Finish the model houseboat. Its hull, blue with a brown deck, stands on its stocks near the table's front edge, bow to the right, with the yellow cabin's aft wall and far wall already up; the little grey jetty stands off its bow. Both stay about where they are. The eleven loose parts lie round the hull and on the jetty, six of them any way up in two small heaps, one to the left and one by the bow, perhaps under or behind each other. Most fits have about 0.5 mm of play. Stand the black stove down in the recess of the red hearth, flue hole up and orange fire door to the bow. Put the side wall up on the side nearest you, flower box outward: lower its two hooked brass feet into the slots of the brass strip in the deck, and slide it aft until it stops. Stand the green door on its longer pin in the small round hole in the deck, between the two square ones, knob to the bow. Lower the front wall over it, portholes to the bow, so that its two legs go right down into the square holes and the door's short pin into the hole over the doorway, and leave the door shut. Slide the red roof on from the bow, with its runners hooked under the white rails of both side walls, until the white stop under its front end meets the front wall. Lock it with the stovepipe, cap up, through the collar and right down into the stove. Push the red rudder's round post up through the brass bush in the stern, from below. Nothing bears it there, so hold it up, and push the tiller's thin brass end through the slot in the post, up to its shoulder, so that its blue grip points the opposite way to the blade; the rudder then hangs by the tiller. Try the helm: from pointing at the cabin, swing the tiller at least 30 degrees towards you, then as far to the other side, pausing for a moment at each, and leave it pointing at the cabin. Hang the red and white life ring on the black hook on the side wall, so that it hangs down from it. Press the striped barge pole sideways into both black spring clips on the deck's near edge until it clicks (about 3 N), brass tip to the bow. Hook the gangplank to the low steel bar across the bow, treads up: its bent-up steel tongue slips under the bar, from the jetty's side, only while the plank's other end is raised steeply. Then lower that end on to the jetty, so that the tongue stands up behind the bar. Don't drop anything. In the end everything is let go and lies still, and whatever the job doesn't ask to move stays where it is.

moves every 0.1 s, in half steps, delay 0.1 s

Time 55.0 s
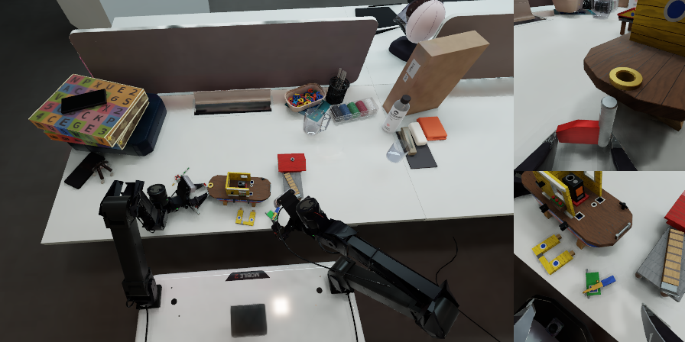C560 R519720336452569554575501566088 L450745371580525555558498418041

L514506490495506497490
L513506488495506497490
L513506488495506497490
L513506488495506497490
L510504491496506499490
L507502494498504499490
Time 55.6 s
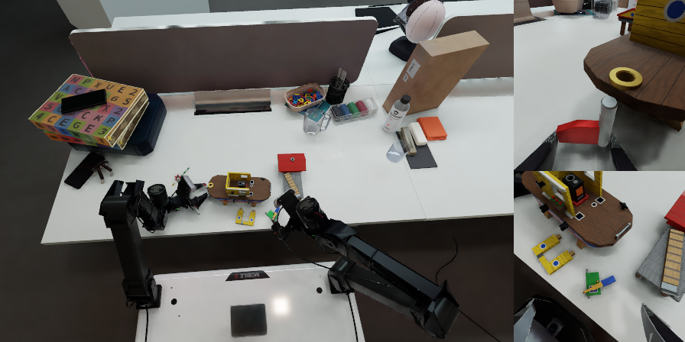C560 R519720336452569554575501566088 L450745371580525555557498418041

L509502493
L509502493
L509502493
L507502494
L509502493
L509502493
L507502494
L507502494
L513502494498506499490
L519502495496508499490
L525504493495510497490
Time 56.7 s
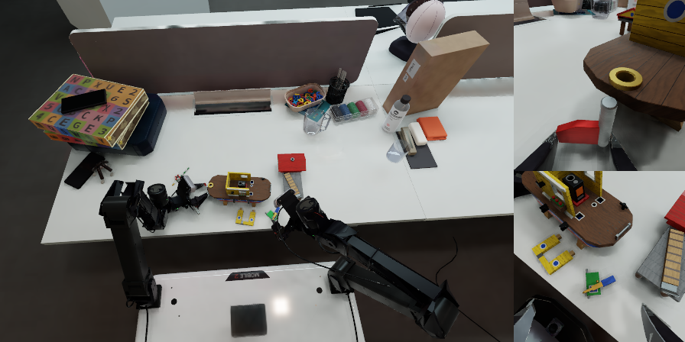C560 R519720336452569554575501566088 L451745371580525555557498418041

L527504492495512497490
L524504489495510497490
L517504487495508497490
L515504487498508499490
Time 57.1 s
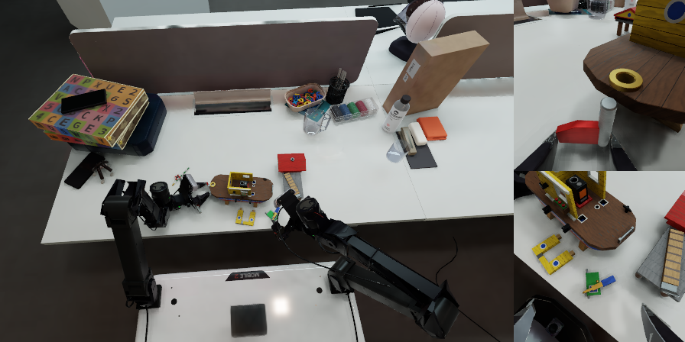C560 R519720336452569554575501566088 L453745372581525553555497417040

L515504487498508499490
L515504487498508499490
L515504487498508499490
L513504488498508499490
L513504488496508499490
L515504486496508499490
L513504486495506497490
L513504486497506497490
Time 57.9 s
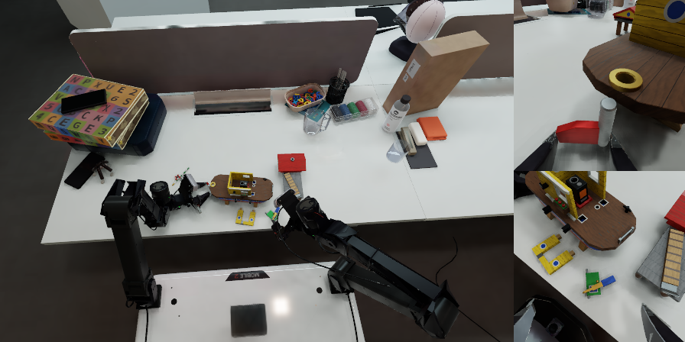C560 R519720336452569554575501566088 L453745372581525552555497416040

L513504486497506497490
L513504488497506497490
L513504488495506497490
L513504488495506497490
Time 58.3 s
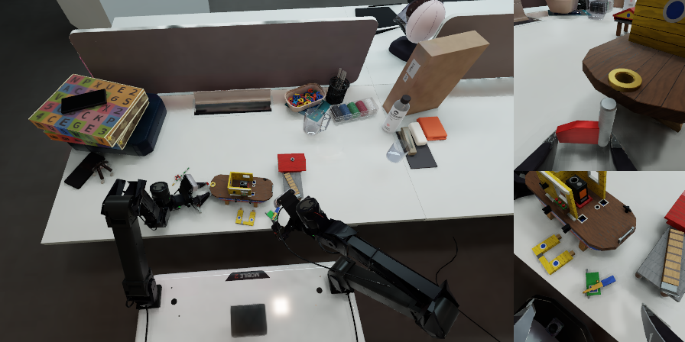C560 R519720336452569554575501566088 L453745372581525553555498416040

L513504486495506497490
L518504489495508497490
L524504491496510499490
L527504492496512499490
L522504490498510499490
L516504489497508497490
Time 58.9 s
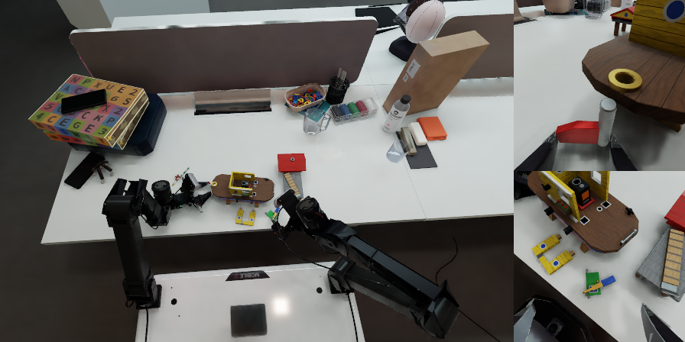C560 R519720336452569554575501566088 L455745373582525551553497415040

L513504488497506497490
L513504488495506497490
L513504488495506497490
L513504488495506497490
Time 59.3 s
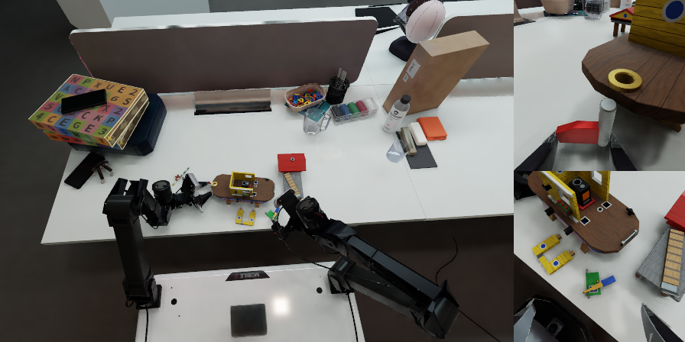C560 R519720336452569554575501566088 L455745373582525551553498415040

L513504488495506497490
L513504488495506497490
L507504488496504499490
L501502487
L498502486496502499490
L492502488
L487502489498498499490
L488502493
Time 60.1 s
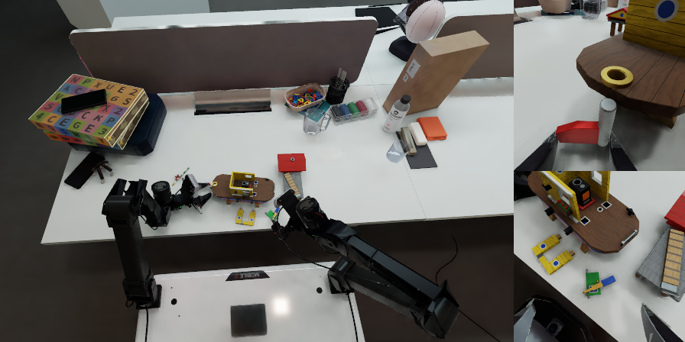C560 R519720336452569554575501566088 L455745371583525549552497414040

L487500499496494501490
L486498502496494501490
L487496504498494501490
L489492505
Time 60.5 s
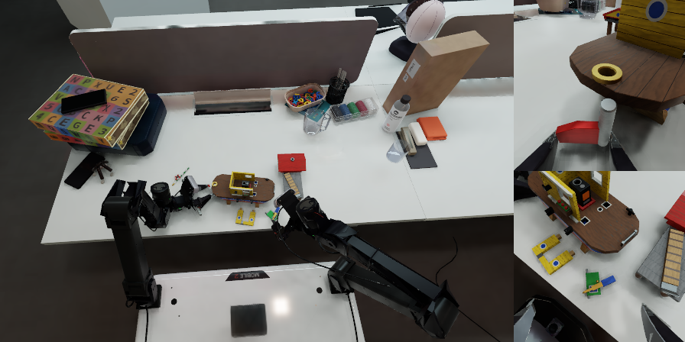C560 R519720336452569554575501566088 L455745369584525549551495414040

L491492507
L492494508
L491494511502494501490
L491494511504494501490
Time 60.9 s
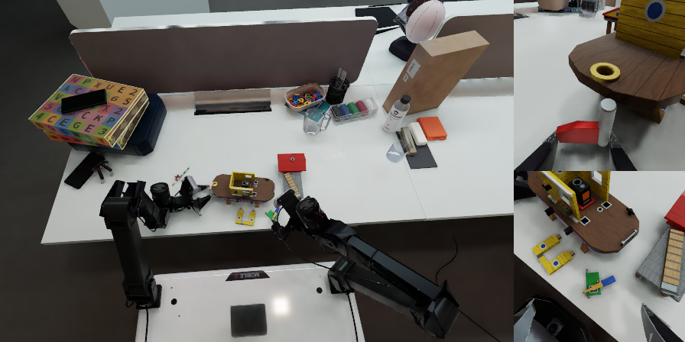C560 R519720336452569554575501566088 L454745369584526549551494414040

L491494511504494501490
L491494511505496503490
L493494510505496503490
L493494510505496503490
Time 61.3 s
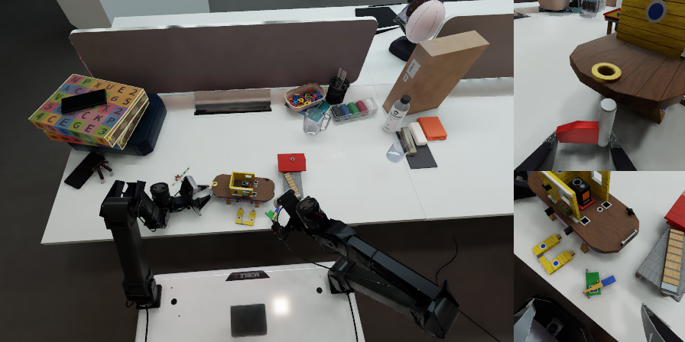C560 R519720336452569554575501566088 L454745369583526549552494415040

L496494507
L497494505
L501494502
L501494502
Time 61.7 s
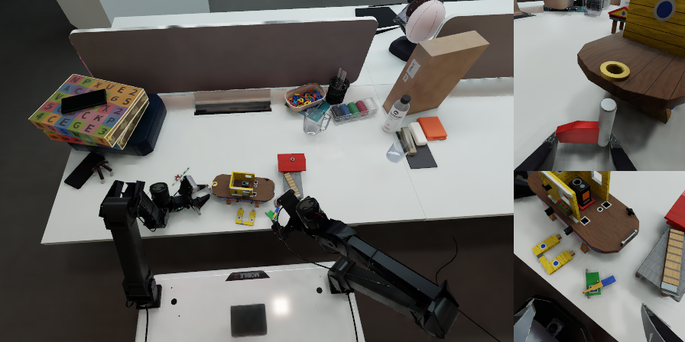C560 R519720336452569554575501566088 L453745370582526551554494416040

L502494501
L502494501
L500496500
hold
hold
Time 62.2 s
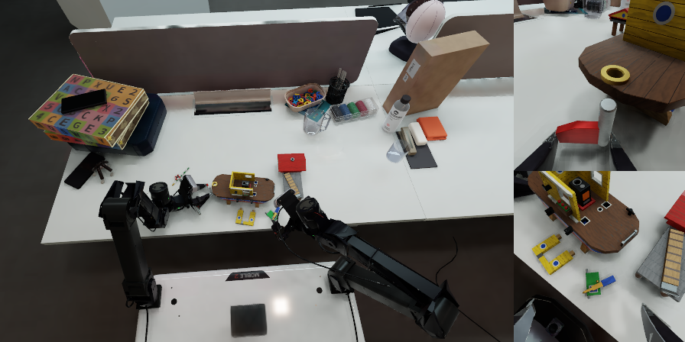C560 R519720336452569554575501566088 L453744370582526551554495416040

hold
L504506501500506500490
L507512504499512498490
L507514502498510499490
L510514497496506499490
L514508498
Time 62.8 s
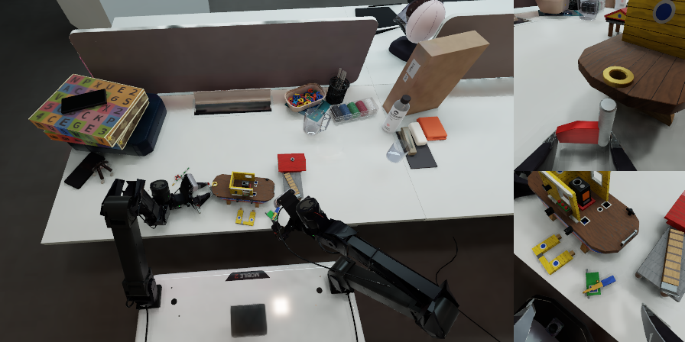C560 R519720336452569554575501566088 L454745371584525548550497414040

L513508501
L513506503
L514506504
L515506502
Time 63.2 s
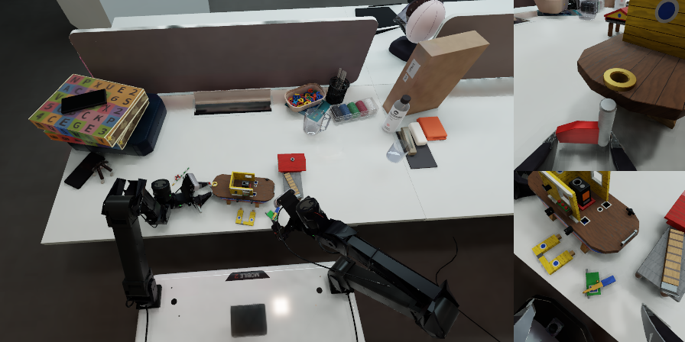C560 R519720336452569554575501566088 L455745372584525548550497414040

L514504498
L513504494
L511504495
L513504494
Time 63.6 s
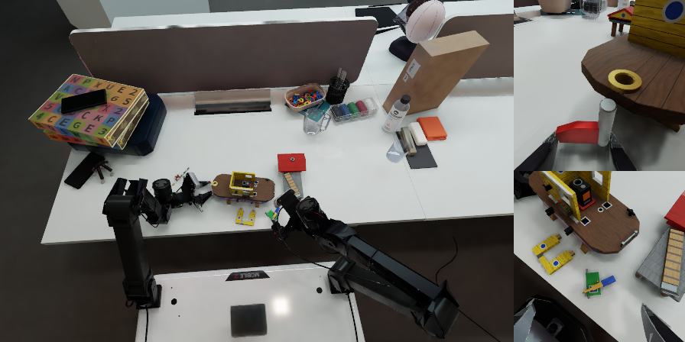C560 R519720336452569554575501566088 L455745373583525549551497414040

L513506494
L510504493
L508504492
L506504492
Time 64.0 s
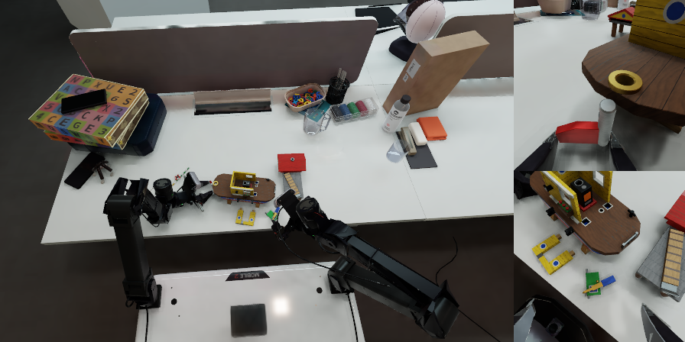C560 R519720336452569554575501566088 L456745374583525549551497414040

L506504492
L512504492496506499490
L518504491496510499490
L518504491496510499490
L514504490498508499490
L509504489498506499490
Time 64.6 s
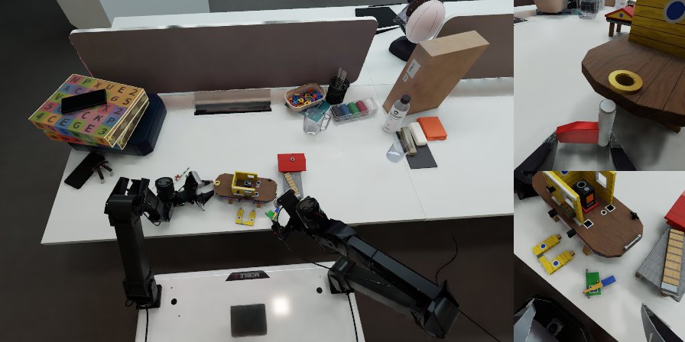C560 R519720336452569554575501566088 L458745374584525547550497413040

L507504490498506499490
L505504488498506499490
L505504488498506499490
L507504488498506499490
L507504490498506499490
L506504490498506499490
L506504490
L504504491
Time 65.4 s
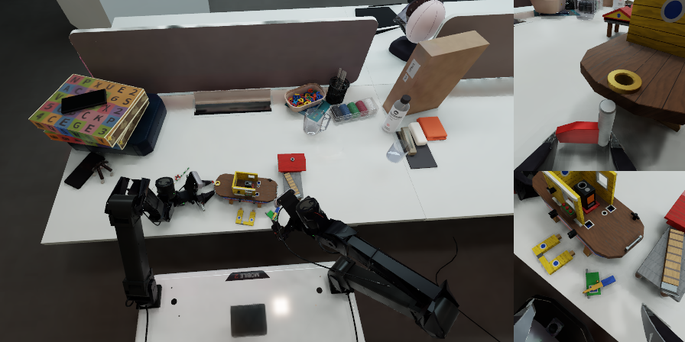C560 R519720336452569554575501566088 L458745374585525546549497413040

L504502493
L504502493
L510504491
L516504491495502497490
L521504492495502497490
L513504496
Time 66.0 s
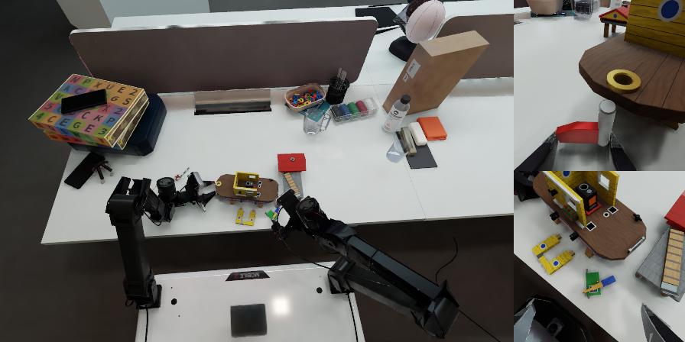C560 R519720336452569554575501566088 L460745373586524545547498412040

L502504499
L498504501
L496506501
L496506501
L496506501
L496504501
L496504501
L501506498494496502490
L505508495494492502490
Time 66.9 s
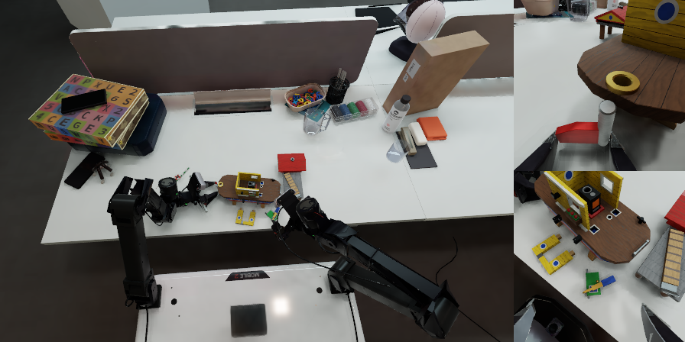C560 R519720336452569554575501566088 L461745372586524544546497411040

L510508493494494500490
L512506492
L510506493
L507506494
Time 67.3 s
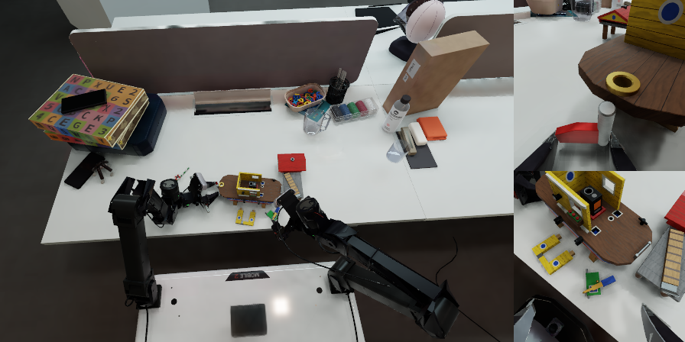C560 R519720336452569554575501566088 L462745372585525547549497413040

L505506495
L505506495
L505506495
L505506495
L505506495
L505506495
L505506496
L506506498
L511506495
L512504492
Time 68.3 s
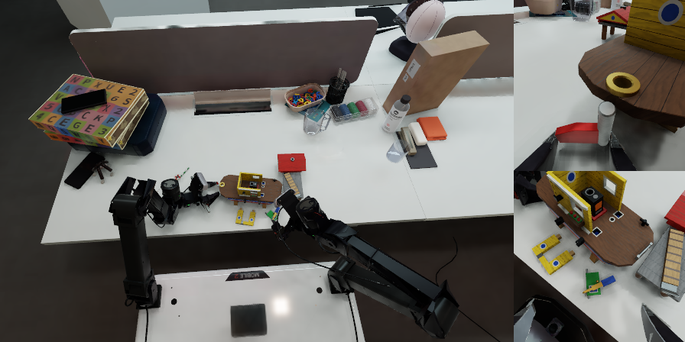C560 R519720336452569554575501566088 L463745372585525547549496413040

L510504493
L506506492
L504506493
L505506495
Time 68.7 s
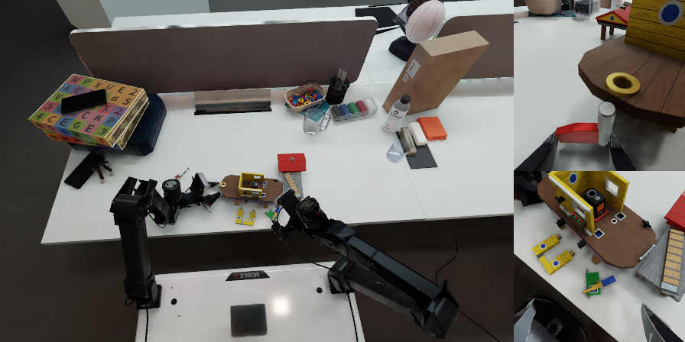C560 R519720336452569554575501566088 L464745372585525547549496413040

L505506495
L503506495
L503506495
L505506495
L505506496
L506508498
L509508495
L512506492
L510506493
L506506492
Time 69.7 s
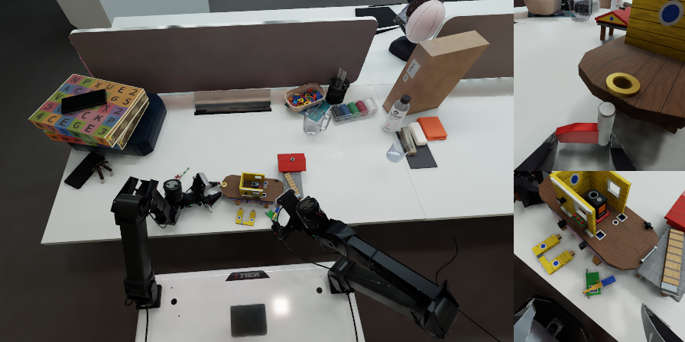C560 R519720336452569554575501566088 L465745372585524547549496413040

L504506493
L502506493
L502506493
L502508493
L503506495
L503506495
L505508496
L506508498
L509506495
L512506492
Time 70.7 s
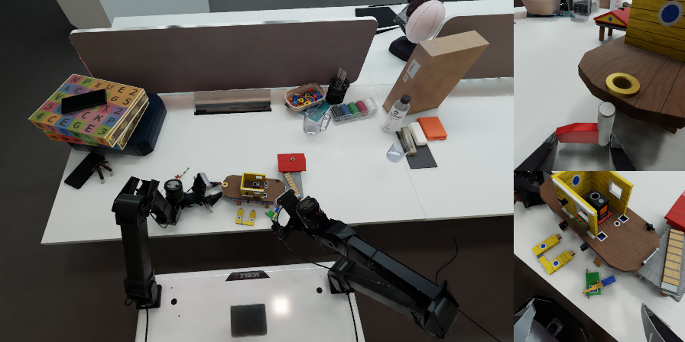C560 R519720336452569554575501566088 L466745372585524547549496413040

L510506493
L506506492
L504506493
L502506493
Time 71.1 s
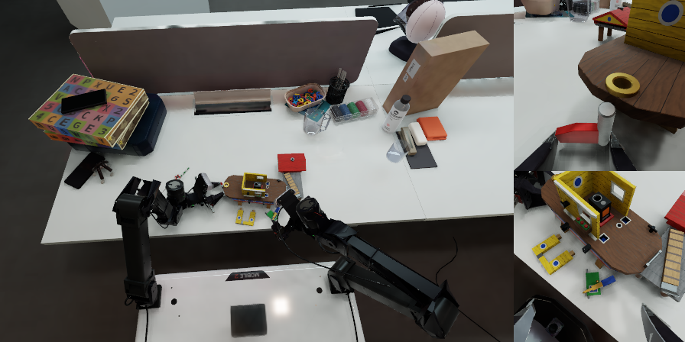C560 R519720336452569554575501566088 L467745372585524547549496413040

L503506495
L503506495
L502506493
L502506493
L505508496
L506508498
L509506495
L512506492
L510506493
L506506492
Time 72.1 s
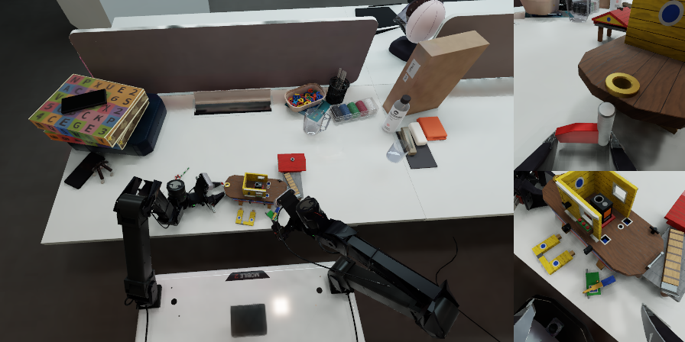C560 R519720336452569554575501566088 L468745372585525547549496413040

L502506493
L503506495
L503506495
L502506493
L503506495
L503506495
R508506521498486478487 L493502496
R518512543493472454487 L484498496499502502490
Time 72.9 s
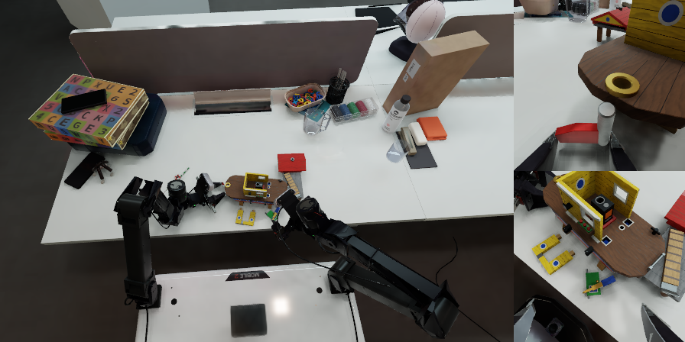C560 R519720337453570554575500566085 L468745372585525547549496413040

R523516552486456444467 L465494495497500505490
R526520549482448445474 L447492502500494508490
R526522547476442451472 L429490512502488514490
R528524546471440456485 L416488517505484517490
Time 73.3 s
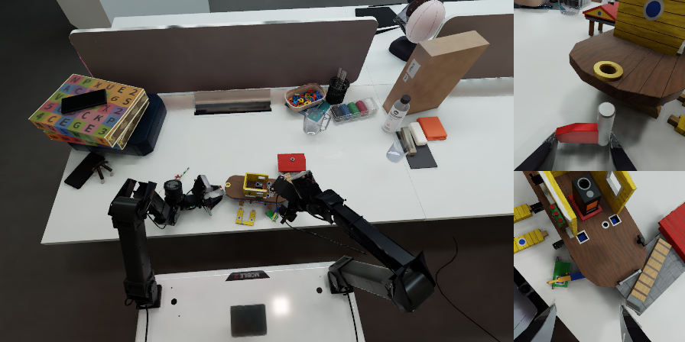C560 R523723349468587538556485582048 L464745368586529542546492412040

R528524548466436466489 L415486516507486519490
R530524548461434473500 L416488513508488521490
R520530526469452486500 L414488514508488521490
R511536501479470493500 L414488514506488521490
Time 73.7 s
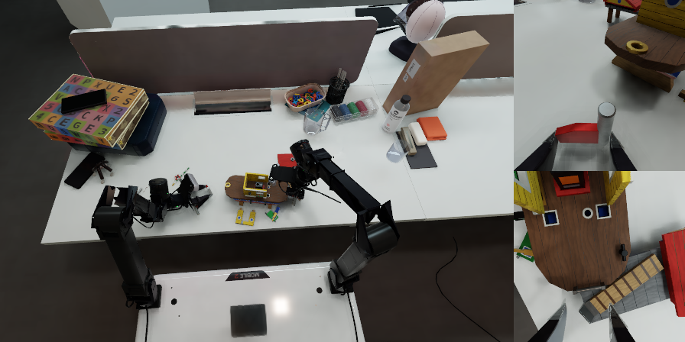C560 R528727361478597510522495597034 L451744368580537547552495415040

R501536487489484499500 L440488515509490516490
R497536490494494502500 L468490513509494510490
R498522492 L483492515508496506490
R498510494 L483492515510496506490
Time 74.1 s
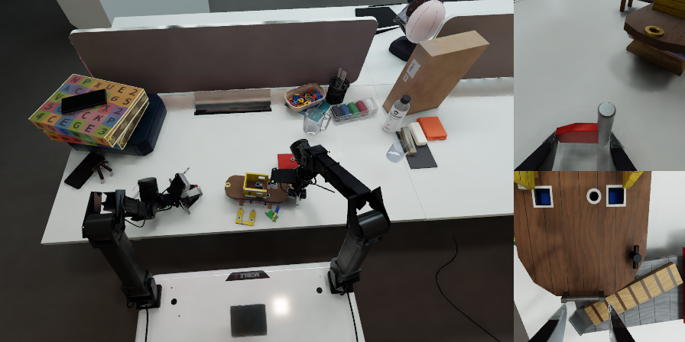C560 R530733361480598503513500599034 L443743368577541549555497416040

R498500494 L484490517510496506490
R498500492 L484490517510494506490
R498502492 L487490514507496504490
R498502492 L491494511505496505490
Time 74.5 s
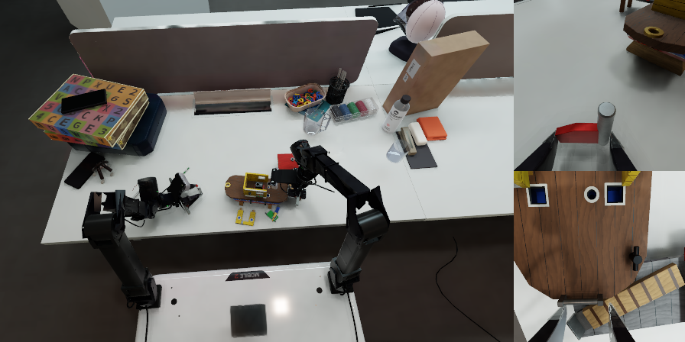C560 R530734361479598503513500599034 L443743369577541550555499416040

R498502492 L493498506
R500502492 L495500504
R500500494
hold
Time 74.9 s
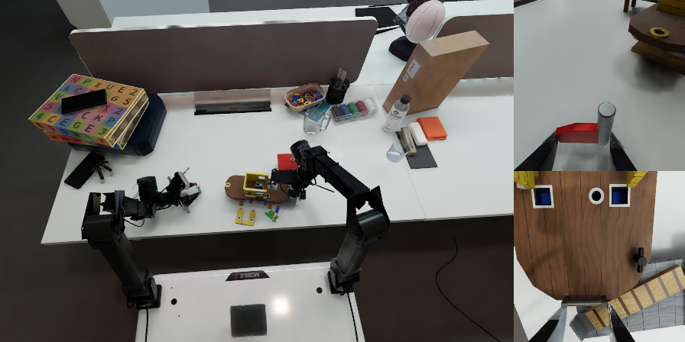C560 R529734361479598502513501599034 L442742370575541551556501417040

hold
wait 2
R494498502
R488498503502498499500
R485498506
